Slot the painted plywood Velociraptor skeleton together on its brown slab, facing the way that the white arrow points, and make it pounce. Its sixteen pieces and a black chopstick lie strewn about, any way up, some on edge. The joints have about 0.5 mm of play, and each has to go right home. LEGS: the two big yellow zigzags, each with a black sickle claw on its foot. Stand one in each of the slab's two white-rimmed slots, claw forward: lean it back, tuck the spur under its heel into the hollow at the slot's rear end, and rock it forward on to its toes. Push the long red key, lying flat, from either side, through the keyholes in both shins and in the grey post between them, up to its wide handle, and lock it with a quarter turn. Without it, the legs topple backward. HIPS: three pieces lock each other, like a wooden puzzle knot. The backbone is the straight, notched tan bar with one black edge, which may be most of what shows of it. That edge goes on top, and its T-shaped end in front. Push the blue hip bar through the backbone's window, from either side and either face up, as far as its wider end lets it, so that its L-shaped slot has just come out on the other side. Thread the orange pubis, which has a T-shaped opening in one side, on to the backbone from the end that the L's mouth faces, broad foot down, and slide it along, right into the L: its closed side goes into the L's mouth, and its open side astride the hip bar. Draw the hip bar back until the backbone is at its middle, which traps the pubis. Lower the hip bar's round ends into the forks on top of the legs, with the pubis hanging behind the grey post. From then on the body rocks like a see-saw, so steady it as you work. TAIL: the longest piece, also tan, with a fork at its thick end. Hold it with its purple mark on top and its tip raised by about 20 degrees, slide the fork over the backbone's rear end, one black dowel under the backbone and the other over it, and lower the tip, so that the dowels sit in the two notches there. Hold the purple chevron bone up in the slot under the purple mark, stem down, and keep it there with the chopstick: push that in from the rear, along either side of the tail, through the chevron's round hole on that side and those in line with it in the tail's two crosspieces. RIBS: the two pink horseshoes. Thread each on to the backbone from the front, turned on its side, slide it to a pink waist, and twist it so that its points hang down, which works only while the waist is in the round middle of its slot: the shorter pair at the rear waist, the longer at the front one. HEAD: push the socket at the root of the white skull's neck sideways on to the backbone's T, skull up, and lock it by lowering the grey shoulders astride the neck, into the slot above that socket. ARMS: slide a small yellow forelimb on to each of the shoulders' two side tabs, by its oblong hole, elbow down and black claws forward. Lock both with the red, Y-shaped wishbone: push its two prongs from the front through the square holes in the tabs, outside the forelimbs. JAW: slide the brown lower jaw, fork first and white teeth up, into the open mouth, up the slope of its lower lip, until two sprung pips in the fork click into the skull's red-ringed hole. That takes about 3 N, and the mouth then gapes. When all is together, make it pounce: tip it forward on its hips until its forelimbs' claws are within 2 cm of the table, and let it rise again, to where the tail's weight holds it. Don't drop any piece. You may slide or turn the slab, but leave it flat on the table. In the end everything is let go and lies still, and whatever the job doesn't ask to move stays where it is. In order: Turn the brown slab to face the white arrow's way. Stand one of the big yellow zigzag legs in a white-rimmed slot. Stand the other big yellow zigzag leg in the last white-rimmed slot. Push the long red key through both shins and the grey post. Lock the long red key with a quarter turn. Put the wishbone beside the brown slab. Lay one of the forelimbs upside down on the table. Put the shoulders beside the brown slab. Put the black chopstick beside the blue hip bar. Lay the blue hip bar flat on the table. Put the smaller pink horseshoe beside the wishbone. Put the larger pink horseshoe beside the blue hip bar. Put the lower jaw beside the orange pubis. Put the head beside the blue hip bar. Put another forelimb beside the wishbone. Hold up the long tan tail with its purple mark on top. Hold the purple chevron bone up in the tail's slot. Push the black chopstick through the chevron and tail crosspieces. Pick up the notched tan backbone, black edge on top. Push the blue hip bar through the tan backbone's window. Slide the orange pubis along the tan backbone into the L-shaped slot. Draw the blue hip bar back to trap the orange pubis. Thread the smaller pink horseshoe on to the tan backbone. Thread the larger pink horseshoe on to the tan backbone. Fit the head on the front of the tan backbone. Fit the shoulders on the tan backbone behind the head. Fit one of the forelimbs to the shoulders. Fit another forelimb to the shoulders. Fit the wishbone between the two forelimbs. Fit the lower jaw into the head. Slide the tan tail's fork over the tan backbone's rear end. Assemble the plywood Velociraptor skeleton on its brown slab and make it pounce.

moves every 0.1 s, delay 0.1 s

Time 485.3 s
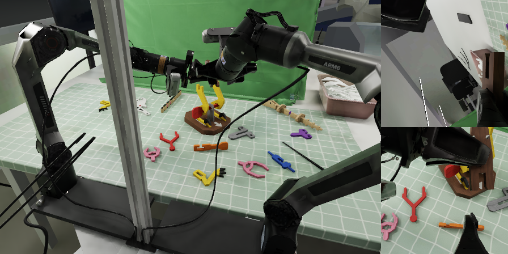C533 R520565408490566574599498516043 L517568427597521491486587548007

L501493487504505498493
L501493488504505498493
L501493489504505498493
L501493492503504498493
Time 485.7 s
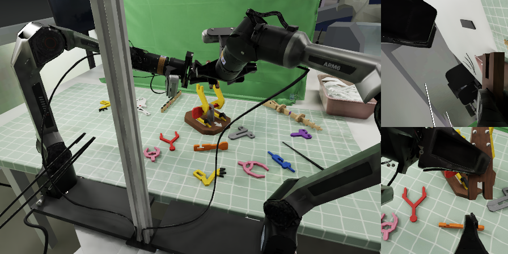C533 R520565408490566574599498516043 L517568424597521487489585552007

L501493495502502498493
L502493496501501498493
L502492497
L502493498
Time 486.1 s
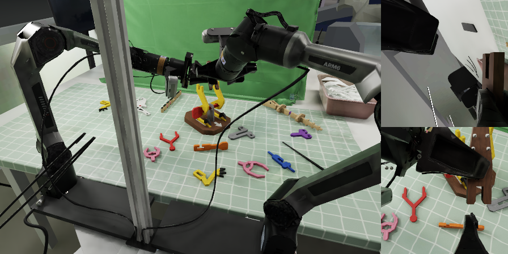C533 R520565408490566574599498516043 L517568422597521485490584553007

L501493498
L501493499
L501494499
L501496500
